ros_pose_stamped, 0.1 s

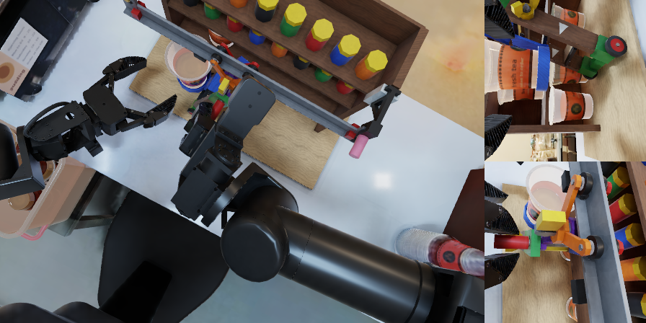R 429 19 246, 50 22 -84, -1 -96 -26, 23. L 452 156 191, 87 -37 -32, 38 93 -3, 91. Camera 303 -47 840, 12 -4 -99, 47 -88 9
right_pose: {position: {x: 0.4285, y: 0.0186, z: 0.2456}, orientation: {x: -0.957, y: 0.041, z: -0.257, w: 0.126}}
right_gripper: {position: 0.0228}
left_pose: {position: {x: 0.4517, y: 0.1560, z: 0.1909}, orientation: {x: 0.147, y: 0.798, z: -0.124, w: 0.571}}
left_gripper: {position: 0.0914}

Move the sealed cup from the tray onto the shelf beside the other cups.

right_pose: {position: {x: 0.4274, y: -0.0077, z: 0.2445}, orientation: {x: -0.958, y: 0.041, z: -0.256, w: 0.124}}
right_gripper: {position: 0.0221}
left_pose: {position: {x: 0.4538, y: 0.1335, z: 0.1923}, orientation: {x: 0.172, y: 0.780, z: -0.149, w: 0.583}}
left_gripper: {position: 0.0913}
